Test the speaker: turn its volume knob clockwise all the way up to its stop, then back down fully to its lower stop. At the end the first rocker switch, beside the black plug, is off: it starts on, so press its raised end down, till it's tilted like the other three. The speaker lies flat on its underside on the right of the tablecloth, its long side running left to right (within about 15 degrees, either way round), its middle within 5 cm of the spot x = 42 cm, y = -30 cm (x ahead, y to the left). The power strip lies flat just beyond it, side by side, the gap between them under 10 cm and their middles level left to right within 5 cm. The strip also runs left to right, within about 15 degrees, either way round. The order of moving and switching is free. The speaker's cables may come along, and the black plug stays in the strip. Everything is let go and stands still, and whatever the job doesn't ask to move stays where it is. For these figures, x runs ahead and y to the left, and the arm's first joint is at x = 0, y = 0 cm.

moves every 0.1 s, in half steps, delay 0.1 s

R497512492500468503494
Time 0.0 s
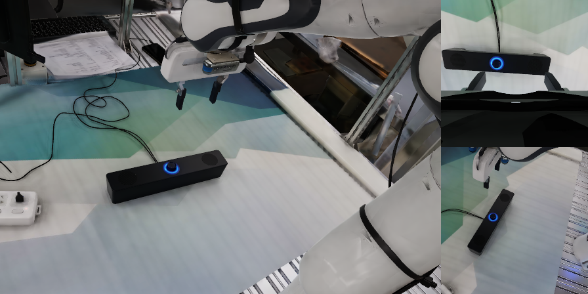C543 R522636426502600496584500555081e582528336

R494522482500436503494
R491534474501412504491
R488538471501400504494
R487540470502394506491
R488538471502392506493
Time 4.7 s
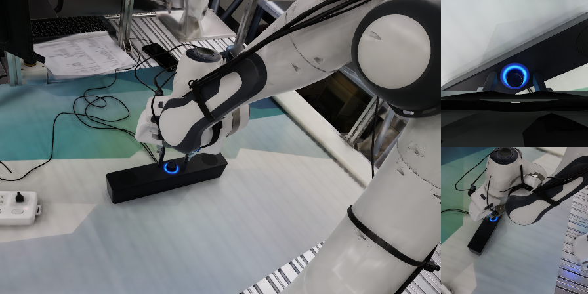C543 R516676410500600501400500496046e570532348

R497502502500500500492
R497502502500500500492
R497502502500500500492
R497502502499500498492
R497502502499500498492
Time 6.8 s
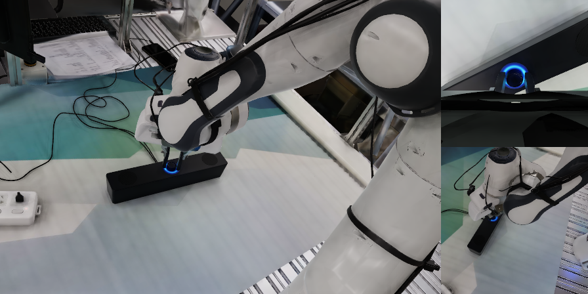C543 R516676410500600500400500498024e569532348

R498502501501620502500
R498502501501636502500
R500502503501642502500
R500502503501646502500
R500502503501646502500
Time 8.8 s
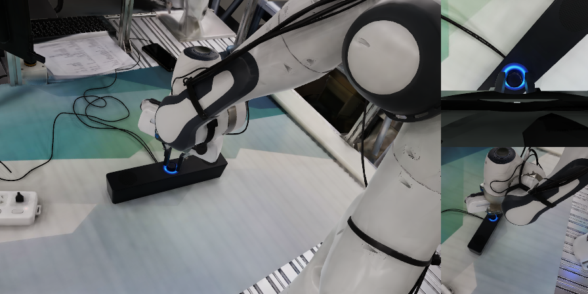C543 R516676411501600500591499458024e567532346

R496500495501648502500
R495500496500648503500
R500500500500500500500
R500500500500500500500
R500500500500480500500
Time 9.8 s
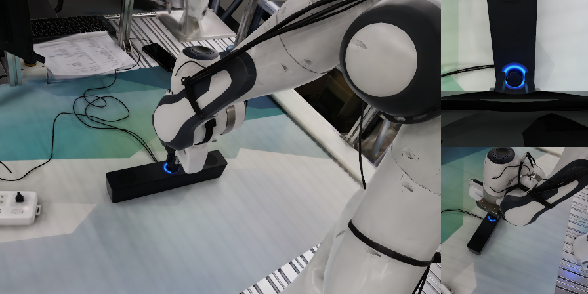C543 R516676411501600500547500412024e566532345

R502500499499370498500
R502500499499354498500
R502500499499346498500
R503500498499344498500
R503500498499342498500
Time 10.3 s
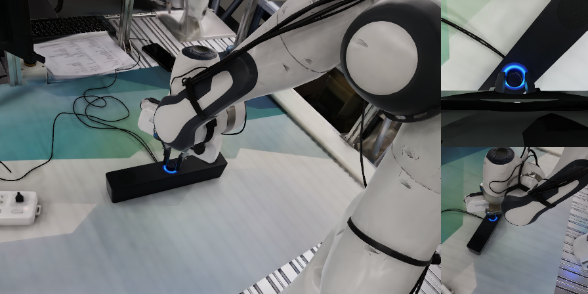C543 R516676411501600500596499473024e567532346

R503500498497342500500
R505500496498342501500
R505500496500342500500
R506500498500340500500
R506500498500340500500
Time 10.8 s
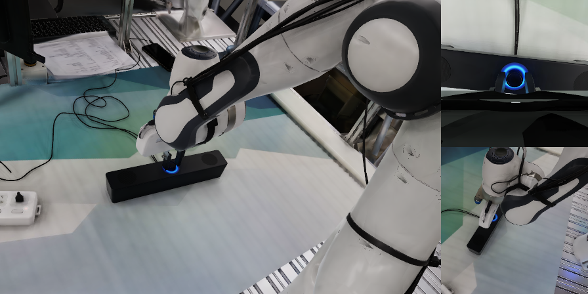C543 R515676411501600500575499566024e567533347

R506498498500340500500
R507498500500340500500
R507498500501340502500
R508498501501340502500
R508498501501338502500
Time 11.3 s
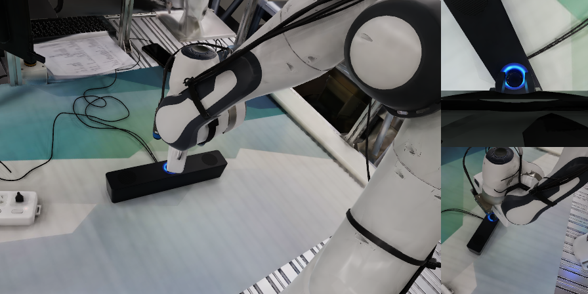C543 R515676411502600499486501599024e568533348

R508498501501342502500
R508498501501382502500
R508498501501382502500
R507498502503372500500
R507498502501354502500
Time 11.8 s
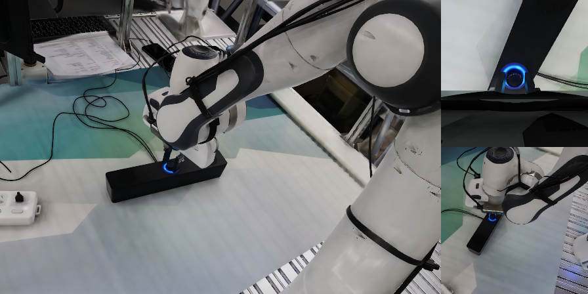C543 R515676410501600499416502554024e569533349

R507498502501348502500
R507498502501366502500
R507498502501386502500
R507498502503402500500
R506498501503412500500
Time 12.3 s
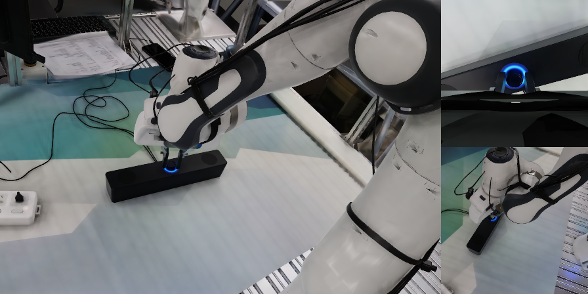C543 R516676411501600499403501475024e570533349

R506498501503416500500
R506498501501418502500
R500500500500500500500
R500500500500500500500
R500500500500508500500
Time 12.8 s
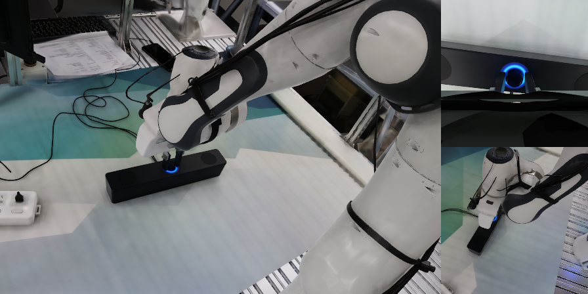C543 R516676411501600499419501441024e570533350

hold
hold
R500500500500494500490
R500500500500484500490
R500500500500484500518
R500500500500488500518
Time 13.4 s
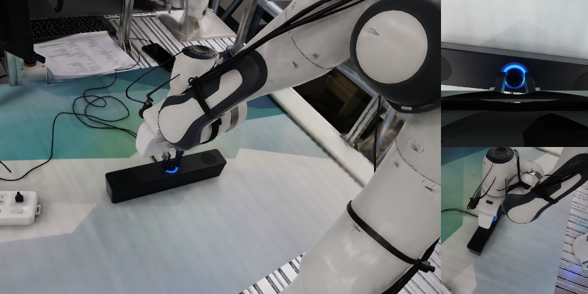C543 R516676411501600499420500440026e570533350

R500500500500492500512
R504498502500494500500
R508496504
R510496503
R510492503502536499516
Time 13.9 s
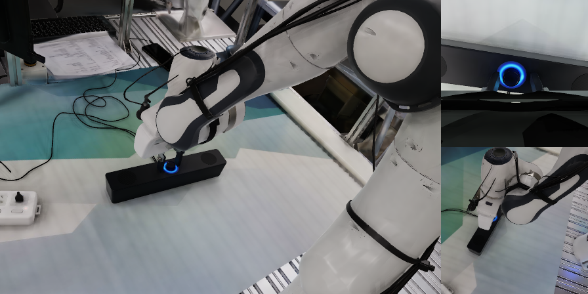C543 R514677410501600499422500438040e569533350

R508488501503576500516
R508484501503610500525
R508482501503626500518
R507478500503634500517
R505474496503636500509
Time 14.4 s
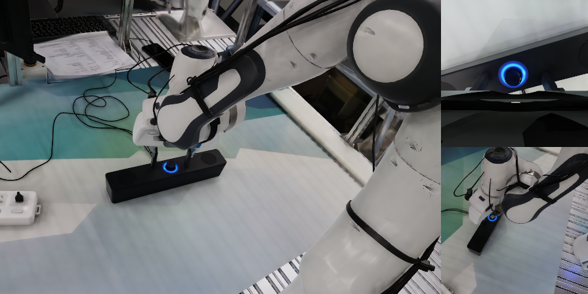C543 R515676411501600499401501486074e570533350

R504474492504638502500
R504474489504638502500
R504480489502640503500
R507486490502640503500
R510502490502600503500
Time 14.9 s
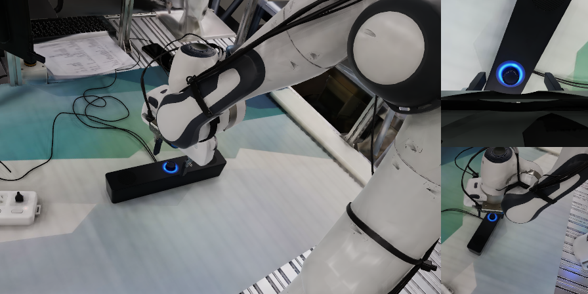C543 R514675412501600500426501567080e569533350

R510518490502558503500
R509532488502528503500
R507542490502514503500
R507542492502508503500
R505538494
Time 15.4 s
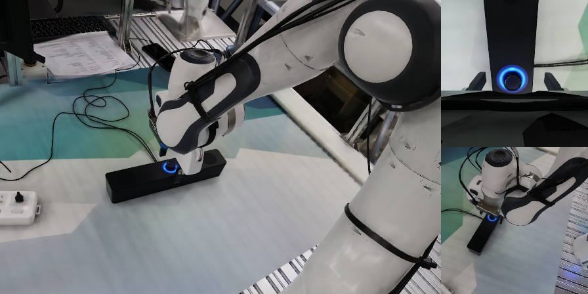C543 R515680411501600499451501587080e567534351

R505522496502504503460
R503508498502504503460
R502498499502502503460
R502496499502502503460
R502496499502502503460
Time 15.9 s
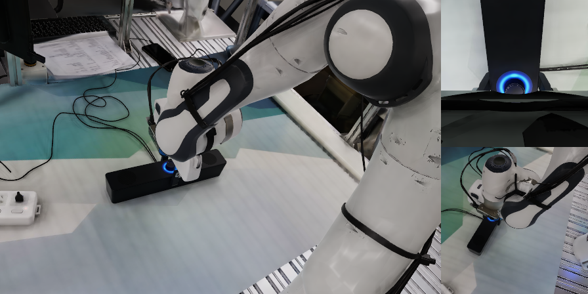C543 R515684410502600499452502588059e565536354

R502496499502502503460
R502496499
R502496499
R502496499
R502496499
R503496498
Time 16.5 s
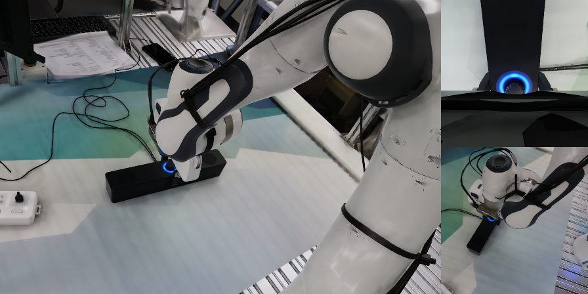C543 R515684411501600499452501588059e565536354

R503496498
R503496498
R503496498
R503482498
R504468499
R534446515
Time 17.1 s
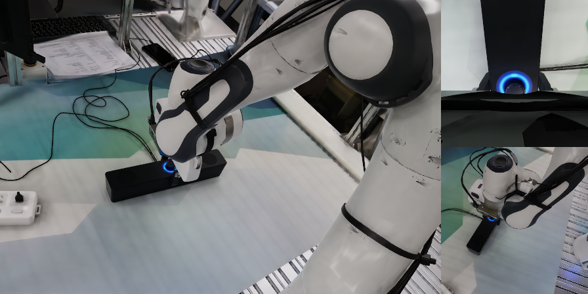C543 R515684411500600500453501588059e566535354

R563422530
R603424550
R631434564500494500490
R650454569499492498490
R655470568499488498490
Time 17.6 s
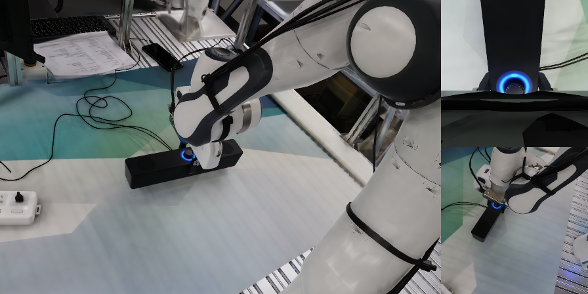C543 R528677419499600501453499589059e572533351

R651478566499486498490
R644480567497486500490
R639480571497486500490
R637482575497486500490
R634484581497486500490
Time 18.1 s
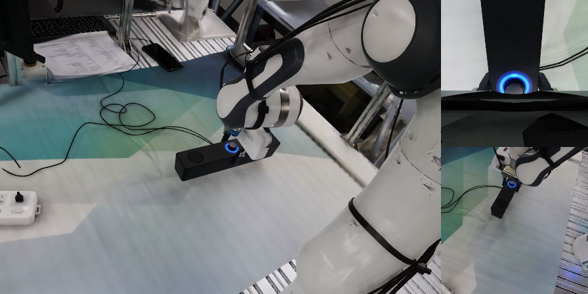C543 R557676432500600502449498586059e579532353

R635486586496488498490
R624496584494490499490
R613504580494492499490
R588518566494494499490
R565528553494494499490
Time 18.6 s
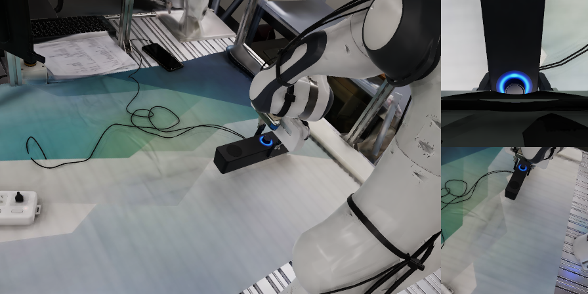C543 R581676445500600503446498584059e583534359

R539534538494494499490
R519536528496494501490
R507530525497494502490
R501524522
R500512520
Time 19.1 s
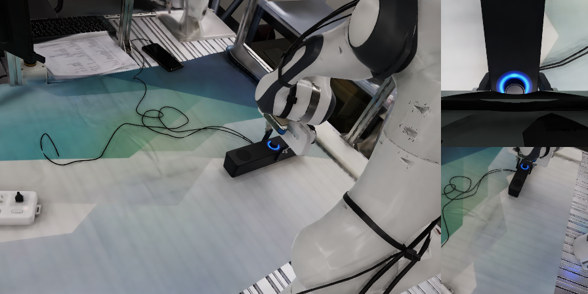C543 R588683449501600500445500584059e583538367

R500502520
R499498518
R499498518
R499498518
R499498518
R499498518
R500498517
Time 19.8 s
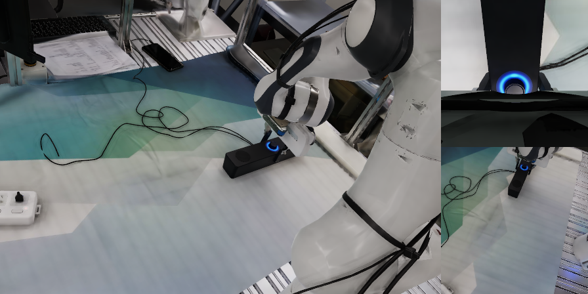C543 R588684449500600500445500583059e583539369

R501498512
R501498504
hold
R499498496
R498498494
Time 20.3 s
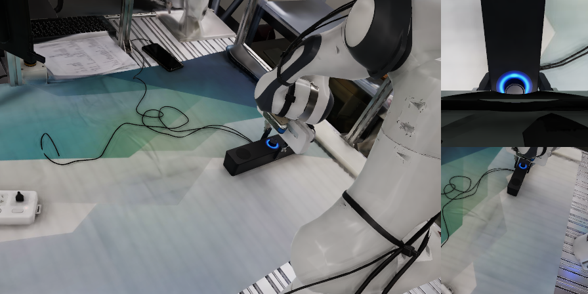C543 R588684452500600501444499583059e584540370

R498498494
R498498494
R498498494
R498498494
R498498494
R500498493
R500498493
R500498493
R501498494
R501498494
R499498496
R499498496
R501498492499500498523
R504496489499500498523
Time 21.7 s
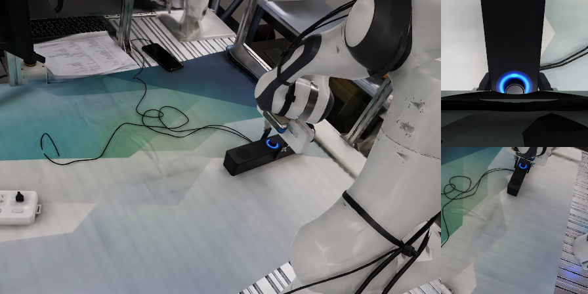C543 R588684452499600500444499583060e584540370

R504460489499500498519
R504424492
R484378482
R465346471
R418374442502506496500
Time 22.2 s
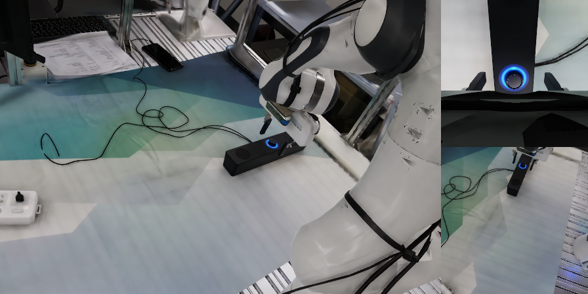C543 R587674452498600499443500582080e585537364

R378416415502512496500
R349470391502516496500
R338506379501518494500
R341520380501520494500
R345522389504520495500
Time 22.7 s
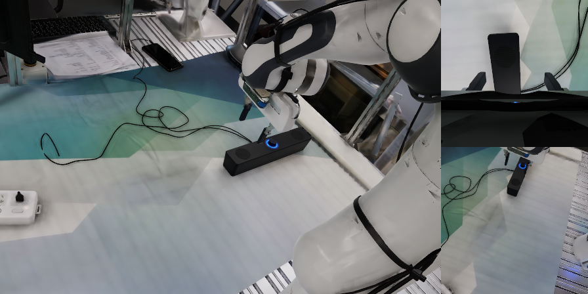C543 R562661439498600498448501585080e584530347

R349518396506520495500
R351516400508520497500
R351514402508522497500
R351514402508522497500
R350516405506522498500
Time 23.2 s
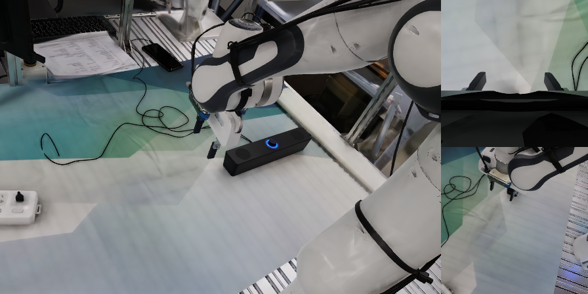C543 R530663420499600497458502591080e579529342

R347518408507522500500
R344522413507522500500
R340526418506520498500
R335528422506520498500
R332532424504522499500
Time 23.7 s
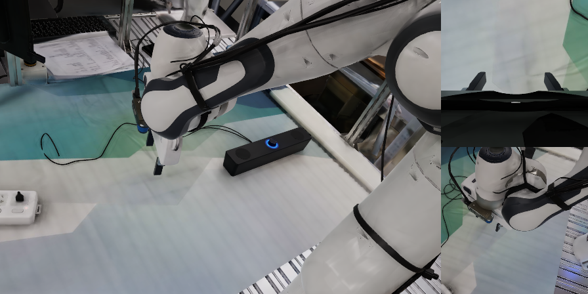C543 R501663400499600499468501595080e572530341

R329534424503522498500
R328534425503522498500
R329534424502518496500
R330534425502514496500
R352534437502510496500
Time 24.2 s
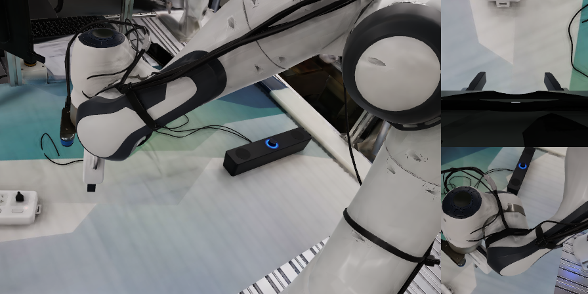C543 R470665383499600499478500598080e559535345

R374534450502506496500
R418530474502504496500
R455528494505504496500
R482524506505504496500
R493520508505504496500
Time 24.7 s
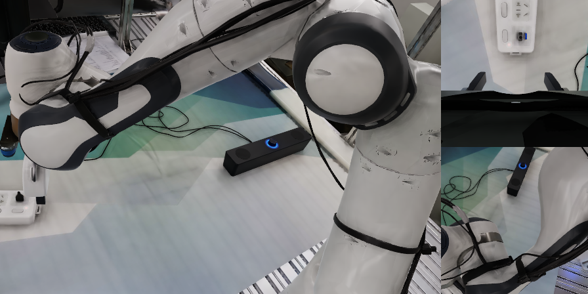C543 R451667374499600498480502598080e549541348

R498516507505504496500
R499516506505504496500
R499516506506502498500
R499518506506502498500
R499518506506502498500
R499518506506502498500
R499518506506502498500
R499518506506502498500
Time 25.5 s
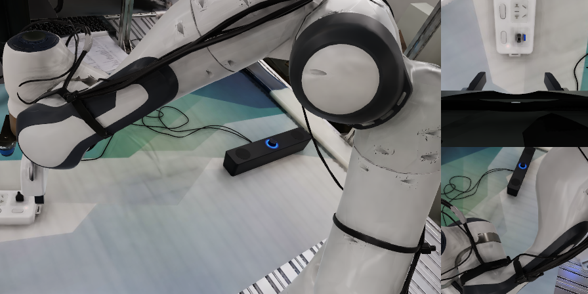C543 R451667375499600498481502598080e548542348

R498516504
R496512501
R494506499
R494502499
R494498499
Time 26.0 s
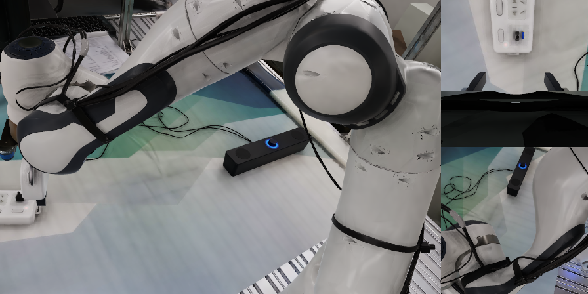C543 R451669375501600500481500598080e547542349

R496498501
R496498501
R496498501
R496498501
hold
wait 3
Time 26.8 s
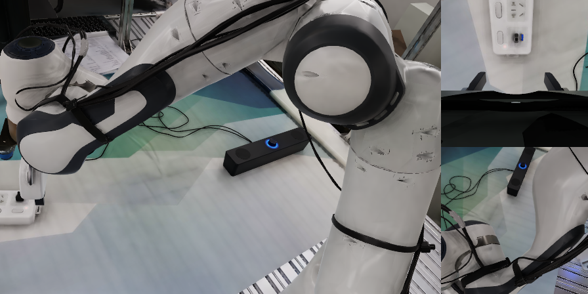C543 R451669375500600500481500598080e546543349

hold
R467504493
R429506486
R397512480
R380516478
R376524479
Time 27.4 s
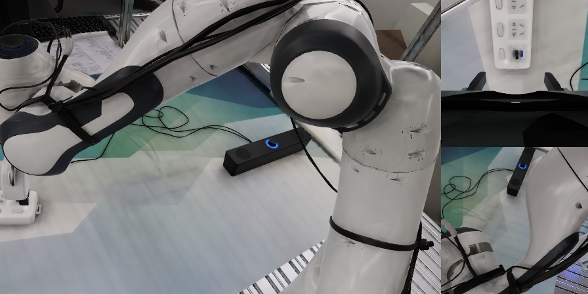C543 R442669373498600501481498598080e542546349

R375528484498502494500
R392548489498502494500
R405566494
R437578500
R461580505
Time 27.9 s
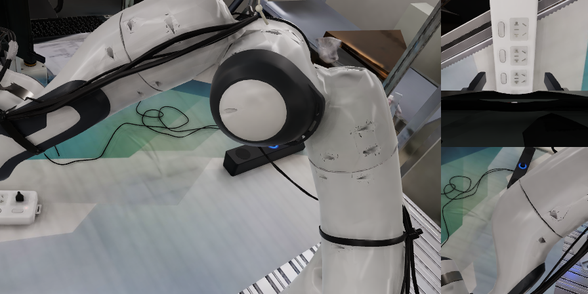C543 R423675369498600501481499598080e529559350

R479570506
R486556508
R488540507
R488532504
R490520503
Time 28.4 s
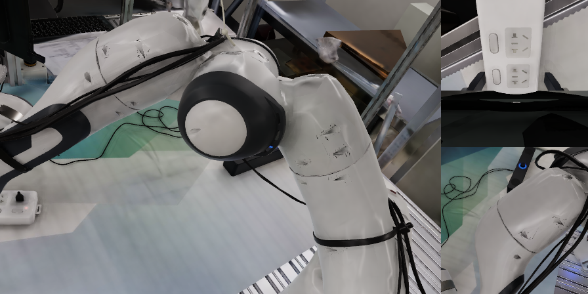C543 R420687369501600500482500598080e523568352

R491510502
R491502502
R491498502
R491498502
R494500502
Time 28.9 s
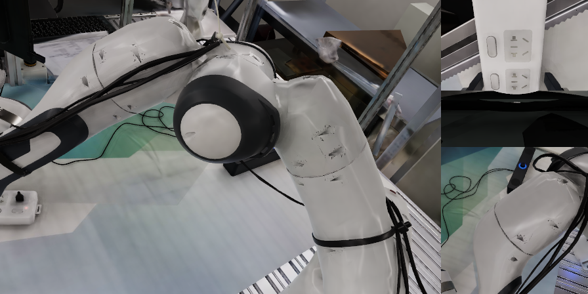C543 R420689369501600500482500598080e522570352

R496500501
R497502502
R496502501
R496502501
R496500501
R496500501
R495500504
R495500504
R495500504
R496500501
R496500501
R496502501
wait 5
R498500501500500500460
R500500500500500500460
R500498500500500500460
